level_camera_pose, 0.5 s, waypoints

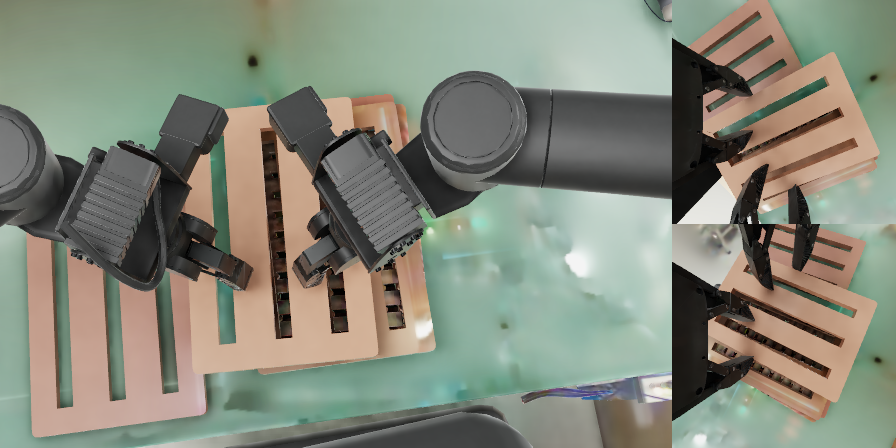R -14 798 172, -13 99 -1, 84 12 52, 67. L -163 798 157, 12 99 -1, 93 -12 -35, 67. Camera 873, -3 97 25, 100 3 0
R497699293487599499584512552067 L459699289512599499593488465067

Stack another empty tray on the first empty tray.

R476697286482598499582516554064 L445698283516599498592484465065
